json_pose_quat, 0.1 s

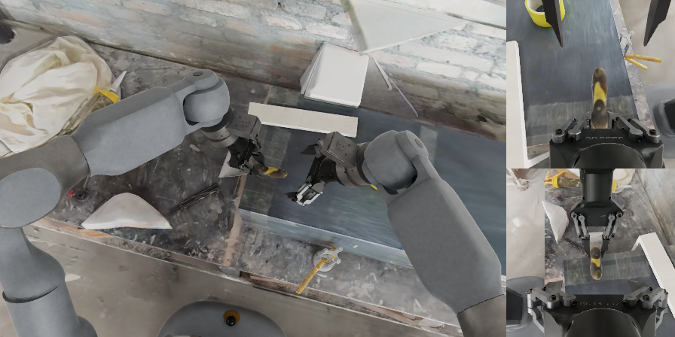R 473 -94 384, 8 52 -85, 98 -17 -2, 102. L 489 -19 314, -8 -42 -91, -99 17 0, 26. Camera 177 -73 1327, 29 7 -95, 22 -97 0
{"right": {"position": [0.473, -0.094, 0.384], "rotation": [0.183, -0.738, -0.617, -0.204], "gripper": 0.102}, "left": {"position": [0.489, -0.019, 0.314], "rotation": [0.167, 0.630, -0.746, 0.137], "gripper": 0.026}}

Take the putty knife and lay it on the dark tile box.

{"right": {"position": [0.477, -0.092, 0.387], "rotation": [0.168, -0.740, -0.622, -0.195]}, "left": {"rotation": [0.167, 0.630, -0.746, 0.138], "gripper": 0.000}}
